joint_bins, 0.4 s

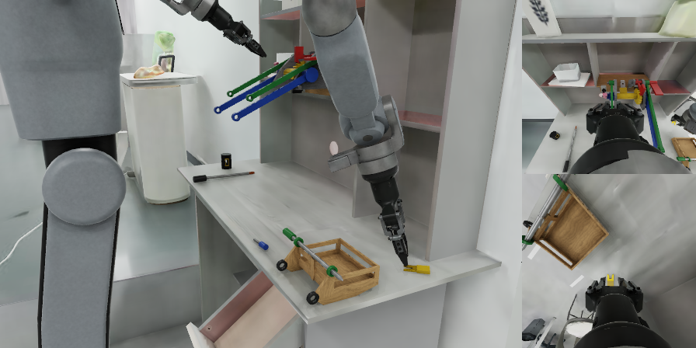R joints 21 56 -102 74 -12 -5 -48, 572 -339 25, 24 -23 -94, 69 72 0, 37. L joints 110 40 -81 -139 -147 -8 -68, 473 146 421, 81 0 -59, -1 -100 0, 17. Camera 25 -881 410, 38 88 -28, 92 -40 0

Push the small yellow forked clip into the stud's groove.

124 130 128 122 128 130 131 92 128 128 128 128 128 128 128 41
